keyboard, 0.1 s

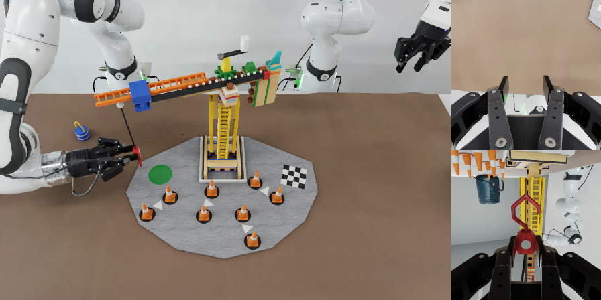R -230 723 513, 96 -1 27, -27 1 96, 30. L 531 574 716, 0 100 0, -100 0 -10, 50. Camera 890, 3 81 59, 100 -3 0

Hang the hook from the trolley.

R> d2 w1 x29 L> x1
